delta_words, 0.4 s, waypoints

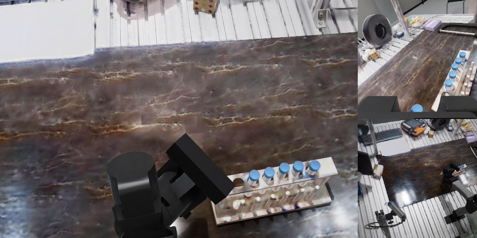R 28 631 271, 55 39 74, 69 28 -66, 15. Camera 805, 0 86 50, 100 0 0

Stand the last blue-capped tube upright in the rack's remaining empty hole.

R right 73 up 32 tipaway 6 cw 1 tipright 21 close 15
